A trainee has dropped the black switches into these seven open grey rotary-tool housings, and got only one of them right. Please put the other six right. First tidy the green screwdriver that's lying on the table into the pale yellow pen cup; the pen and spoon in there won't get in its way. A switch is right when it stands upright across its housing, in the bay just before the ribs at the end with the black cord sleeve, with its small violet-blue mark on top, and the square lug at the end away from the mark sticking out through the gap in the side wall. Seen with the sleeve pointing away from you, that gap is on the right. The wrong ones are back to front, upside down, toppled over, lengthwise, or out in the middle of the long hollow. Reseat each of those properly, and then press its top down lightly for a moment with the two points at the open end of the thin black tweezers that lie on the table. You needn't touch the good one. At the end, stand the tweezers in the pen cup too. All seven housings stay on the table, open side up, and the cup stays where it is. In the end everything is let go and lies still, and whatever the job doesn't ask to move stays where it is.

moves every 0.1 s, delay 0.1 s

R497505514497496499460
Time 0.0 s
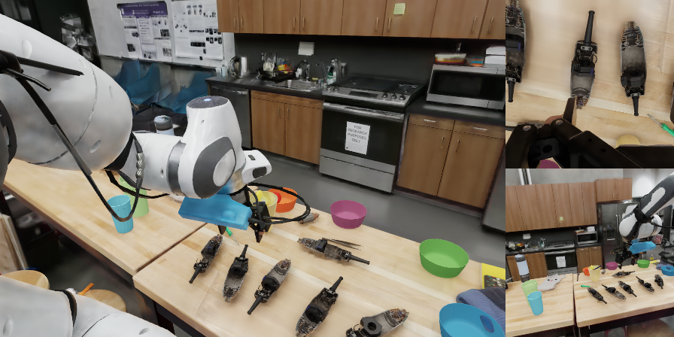C526 R487624407510598520408502539088e437519293

R493510527494492498460
R491514540492488497460
R491516549490486496460
R493518554489485497470
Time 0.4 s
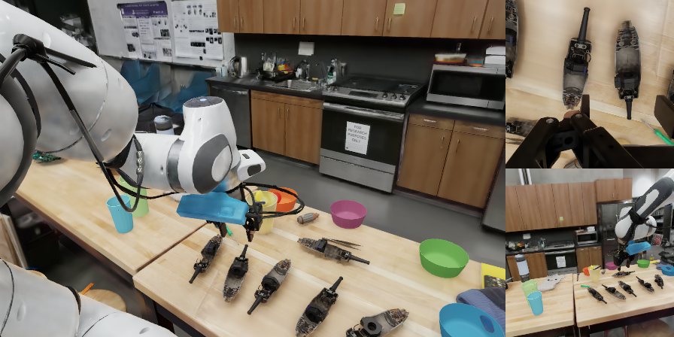C526 R484626412511598516406505533059e439517299

R494519556489485497480
R494519556489485498490
R493518555488485498500
R493517553488485498500
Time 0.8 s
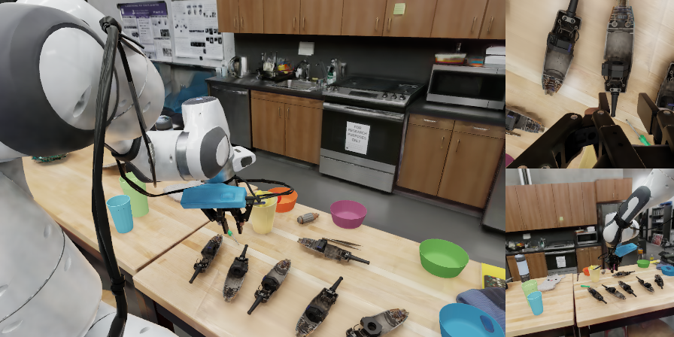C526 R480631425512599509402510518034e446515317

R493516553488485499500
R493516553487484499500
R494516552487484499500
R494516553487484499500
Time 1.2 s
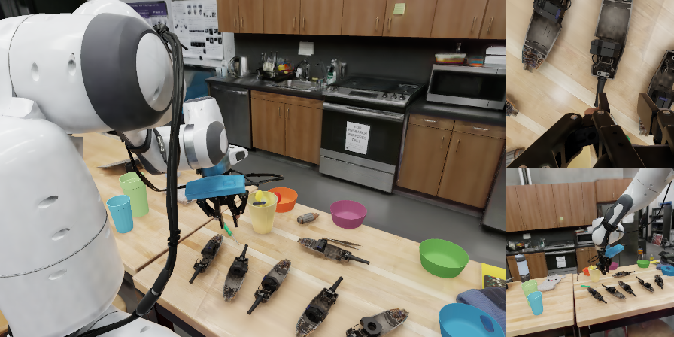C526 R477636439513599500401513503034e452517334

R494516553488484500500
R494516554488485500500
R494516554488485500500
R494516554488484500500
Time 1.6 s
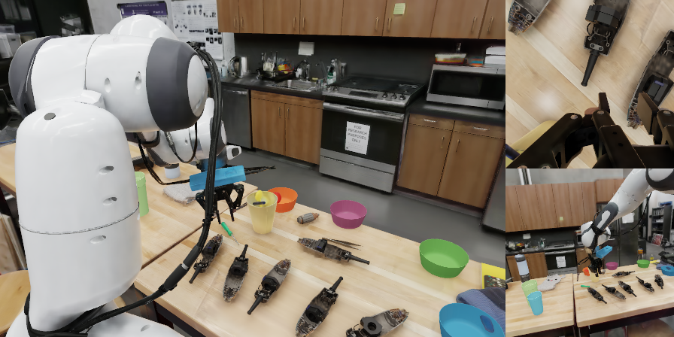C526 R473641452513599491402512487034e458523351

R494516554488484500500
R494516554488485501500
R494516555488485501500
R494516555488485501500
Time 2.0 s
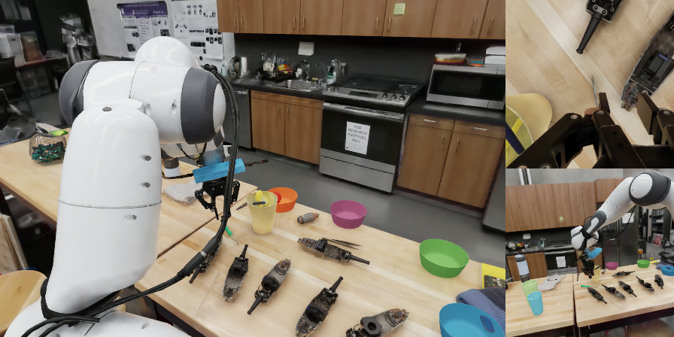C526 R470646465514597483404509472034e460533366

R494518554488485501500
R495519550489487502500
R497518545491489502500
R499515539493491501500
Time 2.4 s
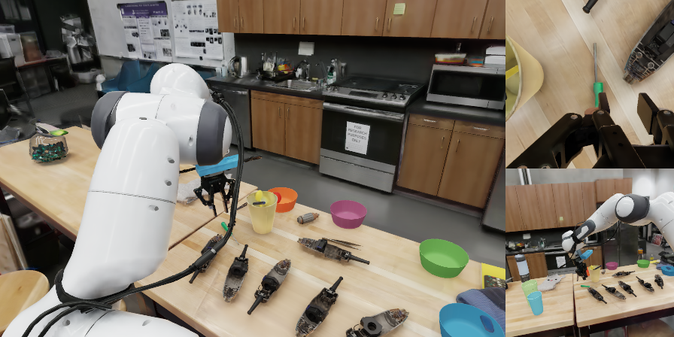C526 R466652477515595474409503459034e461548380

R502509528495493500500
R504508520497495500500
R505507513498497499500
R506507509498497499500
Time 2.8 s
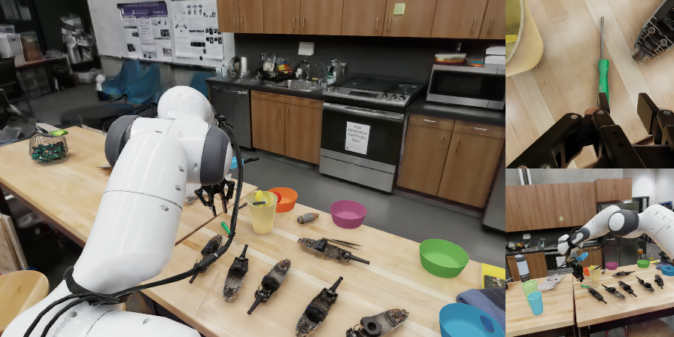C526 R465657484515595471411500454034e460559388

R506506507498498499500
R505506505499498499500
R505505505499497498500
R505505505499497498500
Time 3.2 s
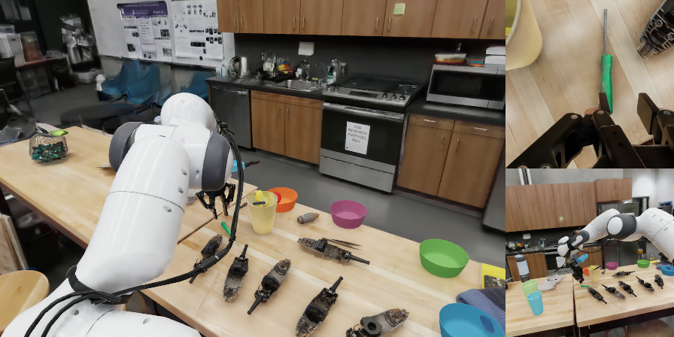C526 R465660485514594470411499454034e460563390

R505505506499497498500
R505502506500497498500
R506500505
R506497505
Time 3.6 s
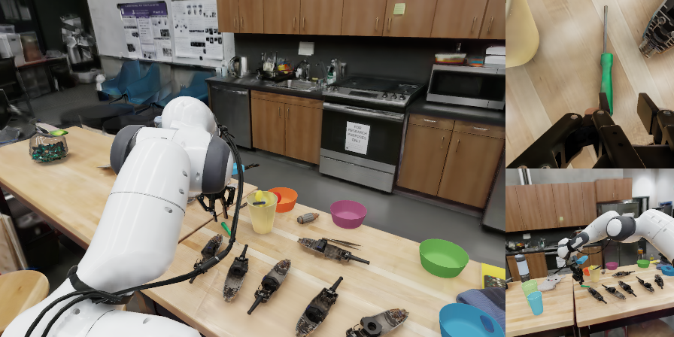C526 R465663485515594469412499453034e460564390

R506496506
R506496506
R506496506
R505497504
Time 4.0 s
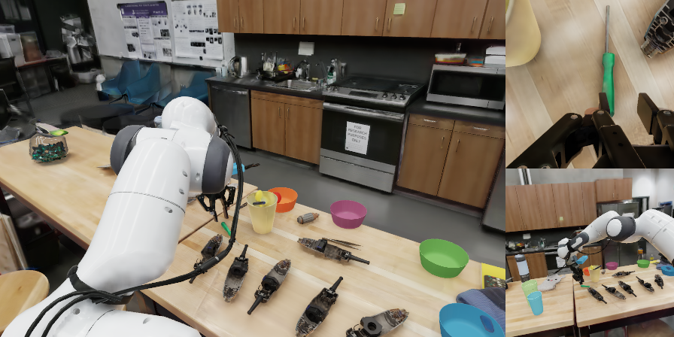C526 R465663485515594470412499452034e459565391

R503499502
hold
hold
hold
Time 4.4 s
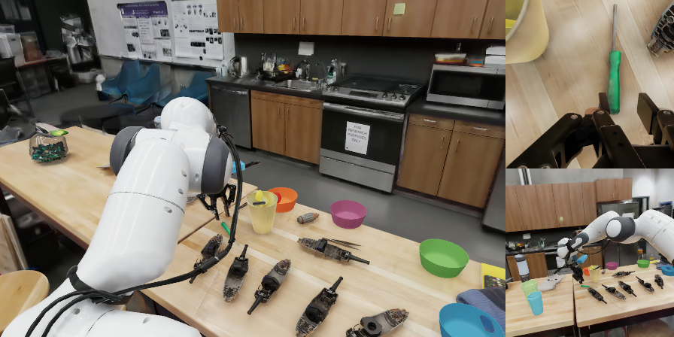C526 R466662486517594471413500451034e459565391

hold
hold
hold
hold
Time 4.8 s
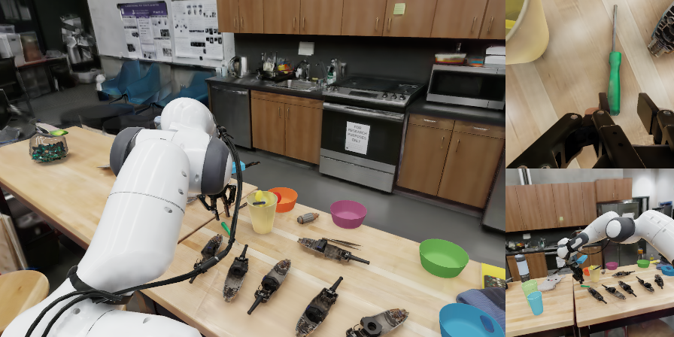C526 R467662486517594470413500451034e459566391

hold
R501507499
R502513499500499500500
R502514499
R501516499500498500500
R501515501
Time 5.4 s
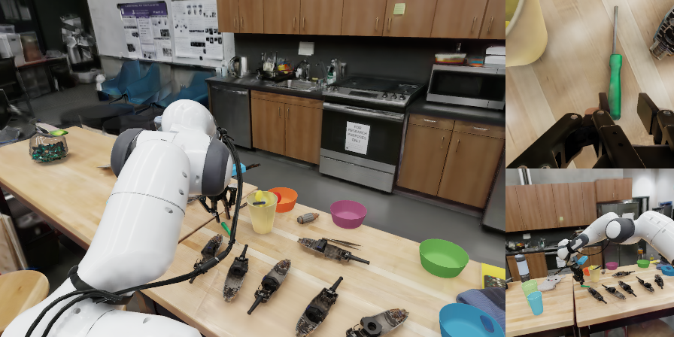C526 R467665485517593469413500451034e459566391

R501513502
R500512504
R500512505503499501500
R500510505503499501500
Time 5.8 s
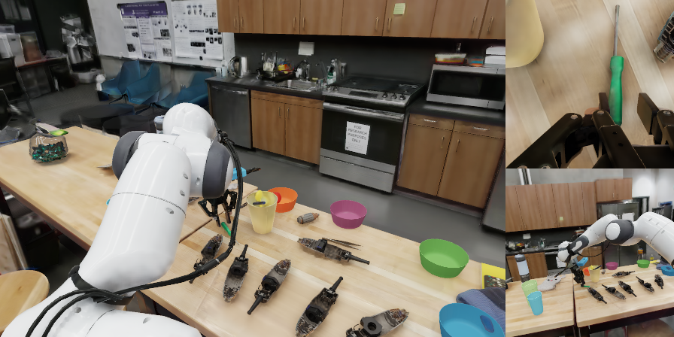C526 R467668484518593468413499450034e459568392

R500511504503499501500
R500511504
R500510504
R500508503
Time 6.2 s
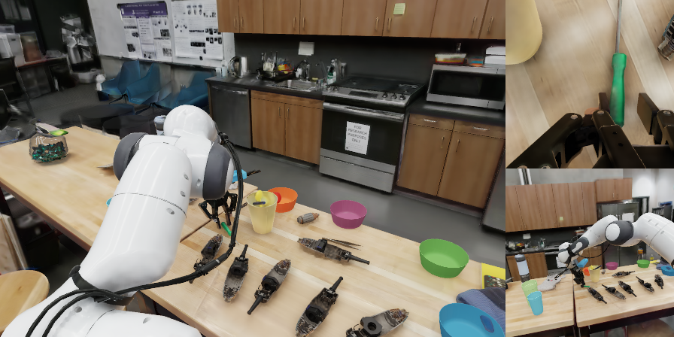C526 R467670485517593468414499450034e459569392

R500506503
R500504504
R500503504
R500503504
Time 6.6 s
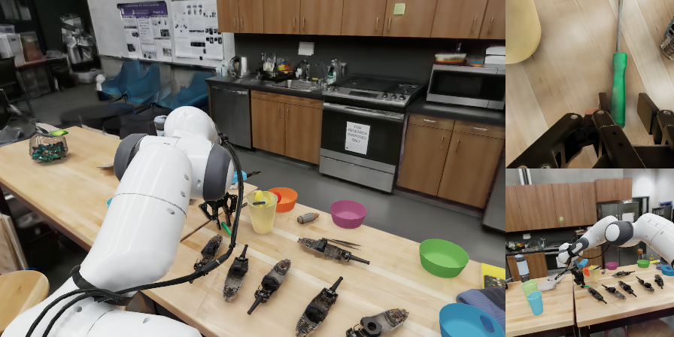C526 R467671485517593468414499450034e459569392

R500503502
R500503500
R501502498
R501500498
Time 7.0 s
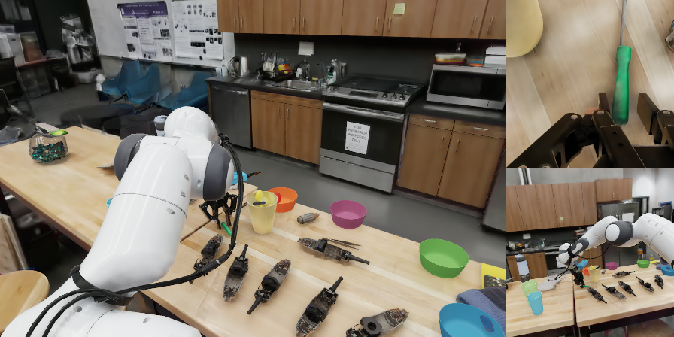C526 R467672486517594470414500449034e459569392

R501499498
R501499498
R501499498
R501499498
R501499498
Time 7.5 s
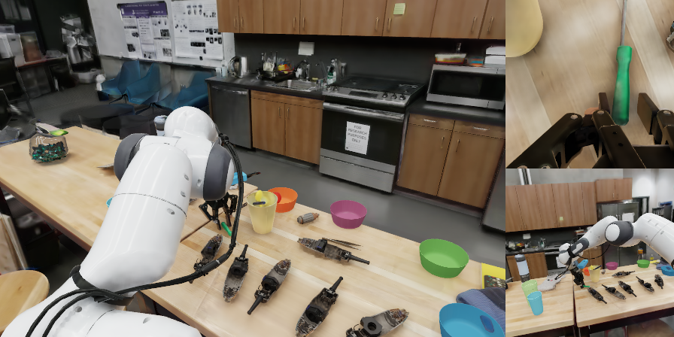C526 R467672486517594471414500449034e459569392

R500499498
R500499498
hold
hold
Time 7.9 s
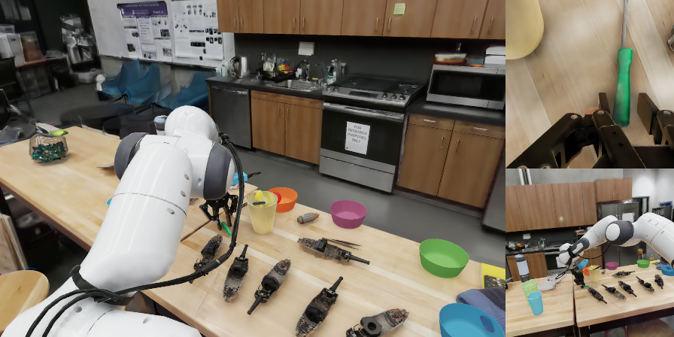C526 R467672486517594471414500449034e460569392

hold
hold
hold
R499499500500500500466
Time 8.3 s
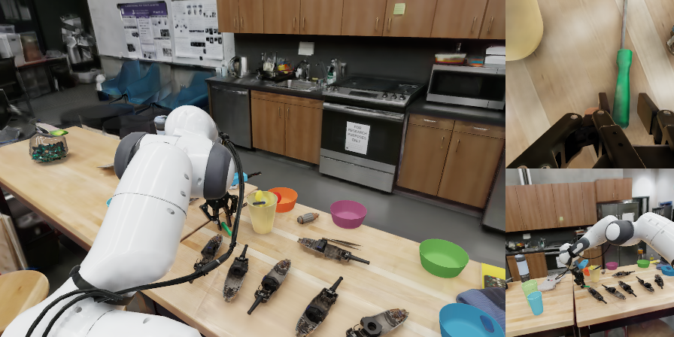C526 R468672485517594471414500449034e460568392

R499499500500500500466
R499499500500500500470
R499499500500500500480
R499499501500500500485
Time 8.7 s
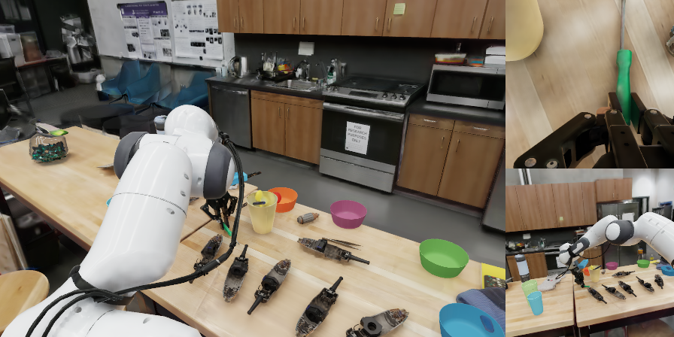C526 R468671485517594471414500449016e460568392

R499499501500500500485
R499496501500500500485
R499492501
R499484501
R499476500
R499468499
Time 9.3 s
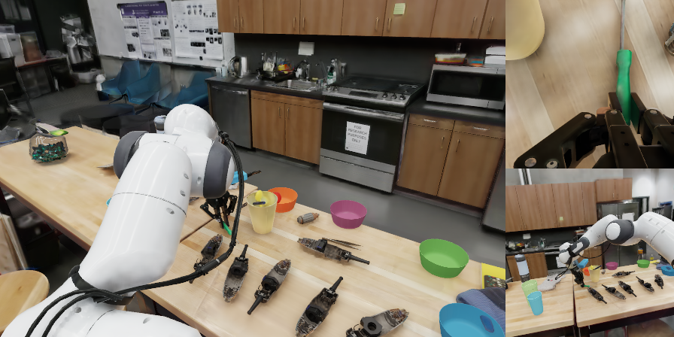C526 R467670486517594471414500449016e460567392

R499464497
R499472496
R499482495
R498492495
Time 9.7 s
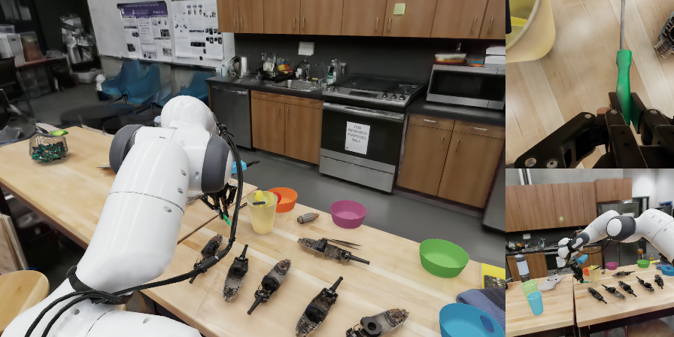C526 R468661487518594473414502449016e459564390

R498498494497501501490
R498499494497501501490
R498499495
R498498497
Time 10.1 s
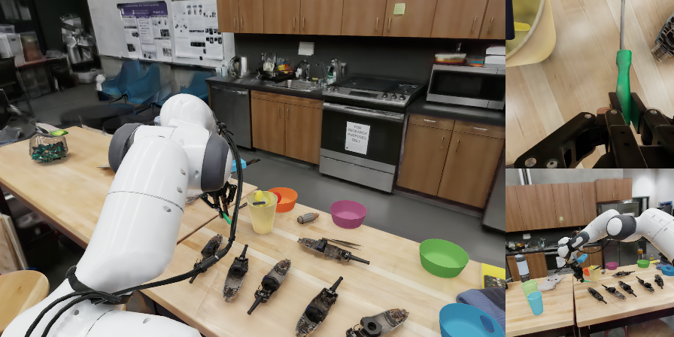C526 R468661486519594471414501449016e459563390

R497498499
R497498501
R498498502
R499499503
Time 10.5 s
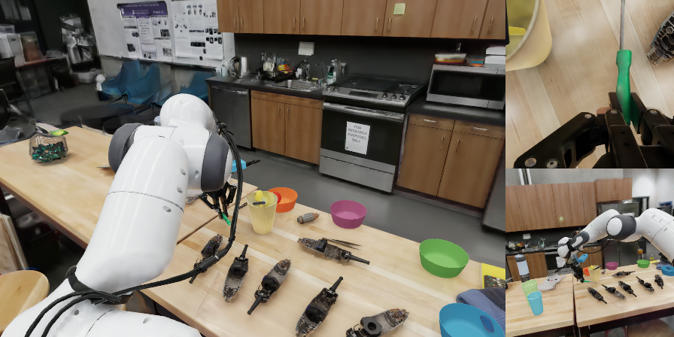C526 R467660485518594470414500449016e459563390

R500499503
R500501502
R500502502
R500502501
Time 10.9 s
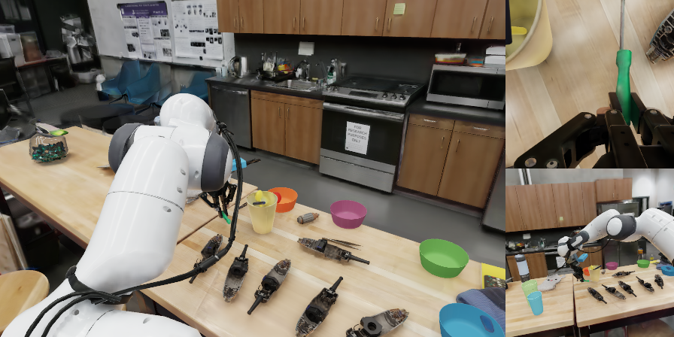C526 R467660485517594470414500450016e459563390

R500502501
R500502501
R500502501
R500502501
R501502501
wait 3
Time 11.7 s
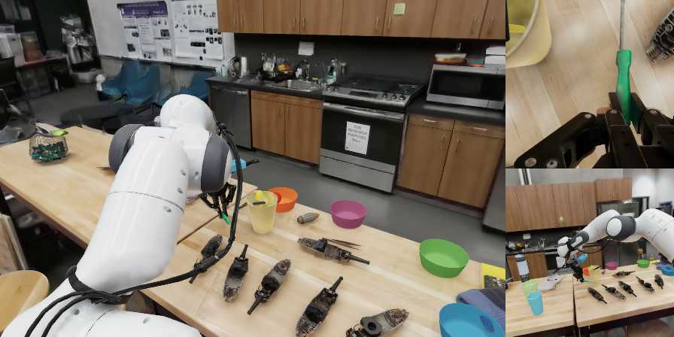C526 R467660485517594470414500450016e459564390

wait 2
R506481500503497507490
R511463499505494513490
R516445499508492519490
R518434497510491522490
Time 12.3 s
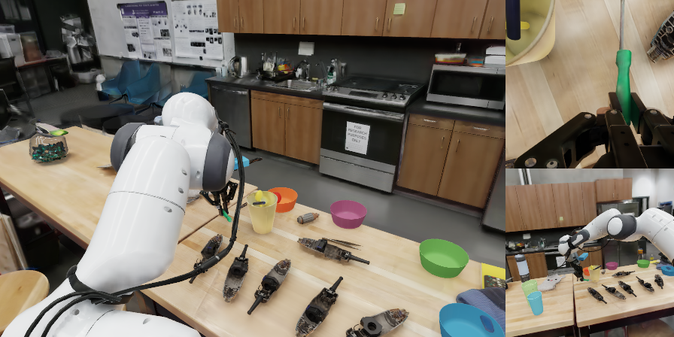C526 R468656487512595472416495447016e461562389

R517431493512490523490
R515434490512490522490
R512440489512490521490
R510445490513489520490
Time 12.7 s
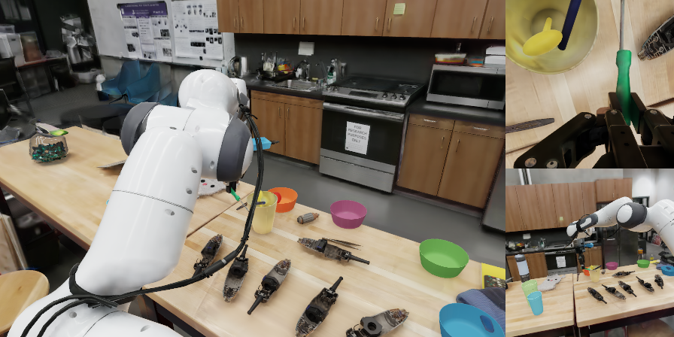C526 R475635488490598483424481438016e470552382

R510454490513489520490
R510460489513490519490
R511469489513490519490
R511475489513490519490
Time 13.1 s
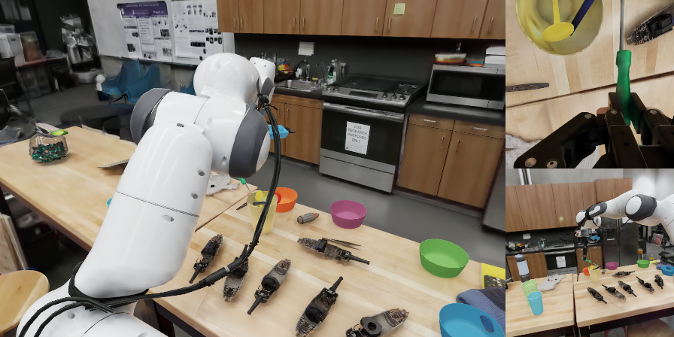C526 R480620488470595494436475427015e477547375

R511480490514490519490
R510483490514491519490
R510484490515491518490
R510485491516492518490
